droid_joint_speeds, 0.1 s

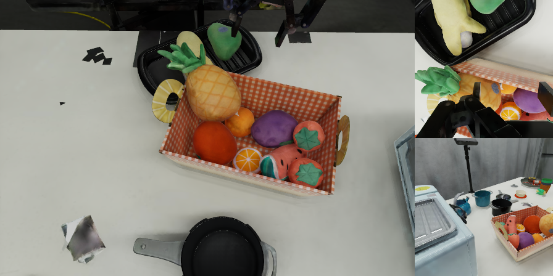R joints 10 4 18 -145 -35 147 63, 418 186 164, 15 -23 -96, 9 97 -21, 70. Camera 797 104 555, -45 0 -89, 1 100 0

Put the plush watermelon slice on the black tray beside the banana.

[0.12, 0.44, -0.24, 0.55, -0.20, 0.21, 1.18, 0.21]
